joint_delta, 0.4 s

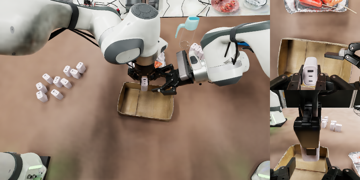R joints 86 22 -47 -136 117 119 -145, 364 -36 158, -2 90 -44, 100 2 -1, 64. L joints -34 25 -24 -105 12 127 -63, 366 4 172, -1 0 -100, 1 -100 0, 29. Camera 7 0 782, 46 7 -89, 4 -100 -5

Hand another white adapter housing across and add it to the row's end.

R507524527542532526518501 L500500500500500500500471
